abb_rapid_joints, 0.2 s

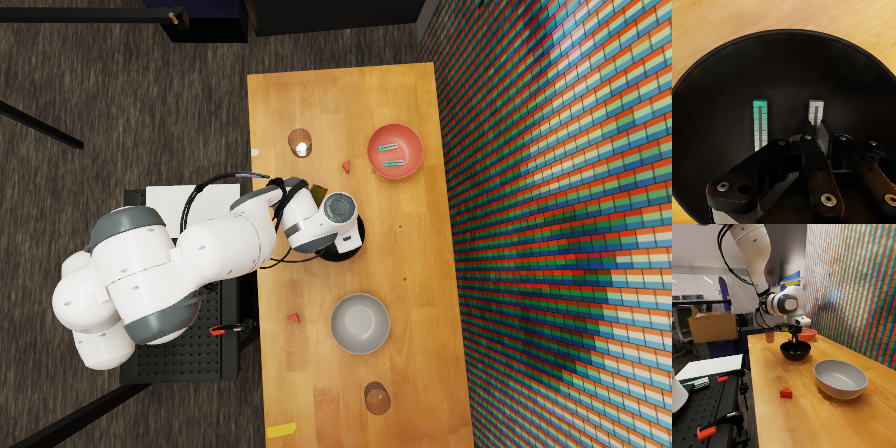R joints 18 27 5 -125 -5 152 51, 515 217 22, 0 0 -100, 40 92 0, 12. Camera 502 87 1246, 0 11 -99, 100 1 1
MoveAbsJ [18.0,27.3,4.6,-124.8,-5.1,152.2,50.5], vmax, fine, tool0;
g_MoveTo 12.0;

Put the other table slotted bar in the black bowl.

MoveAbsJ [18.1,27.5,4.5,-124.6,-5.1,152.3,50.1], vmax, fine, tool0;
g_MoveTo 0.0;
